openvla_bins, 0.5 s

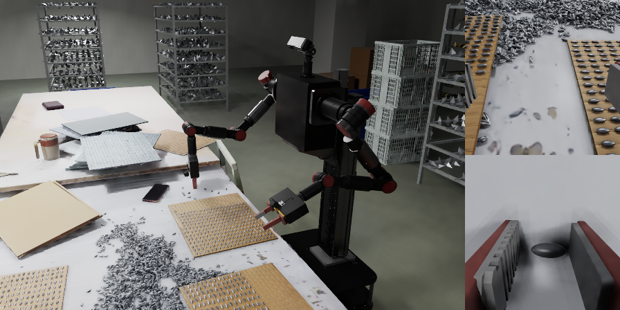R -196 156 2121, 3 94 35, -17 -34 92, 27. L 110 244 1508, -86 50 -14, -35 -35 87, 70. Camera 888, 0 -94 -34

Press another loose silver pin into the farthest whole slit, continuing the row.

128 128 128 128 128 128 55 128 128 128 128 128 128 255
